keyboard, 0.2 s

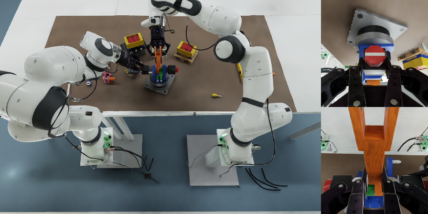R -24 788 640, 4 49 -87, -100 2 -3, 23. L -112 848 632, 72 70 2, -2 -1 100, 39. Camera 982, -2 91 42, 100 2 0

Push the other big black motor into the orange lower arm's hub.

R> a1 x23 L> d1 r1 s1 i1 q1 x39
